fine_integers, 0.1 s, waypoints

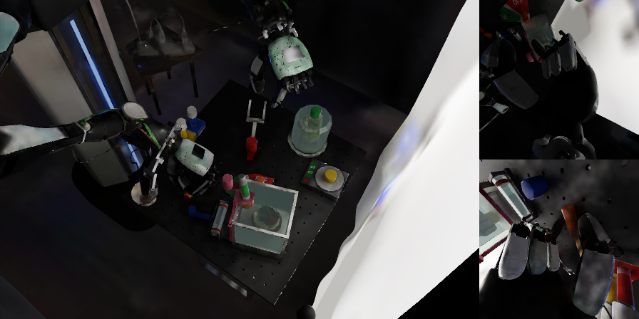R 381 -117 14, -4 16 -99, -95 -32 -1, 30, tips 41 101 68, 45 44 74, 24 75 5, 38 75 -8, 53 71 -22. L 442 127 176, -22 -60 -77, 94 -34 0, 36, tips 21 -104 76, 22 -42 78, 16 -73 12, 32 -74 0, 49 -73 -10. Camera 724 -396 902, -28 41 -87, 82 57 0
38145,-11725,1399,-24574,17665,1940,3008,4104,10150,6845,4454,4441,7376,2425,7467,499,3764,7482,-843,5262,7121,-2185,44190,12716,17643,21513,15161,-7805,3579,2091,-10438,7632,2203,-4205,7751,1606,-7335,1243,3219,-7403,14,4926,-7291,-997

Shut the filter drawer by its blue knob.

38427,-12115,3895,-25943,16437,2214,3742,4109,10107,6837,4452,4489,7362,2425,7467,499,3764,7482,-844,5262,7121,-2185,44237,12779,17700,21506,15152,-7847,4116,2112,-10361,7623,2211,-4336,7712,1609,-7335,1248,3219,-7403,14,4923,-7291,-1002
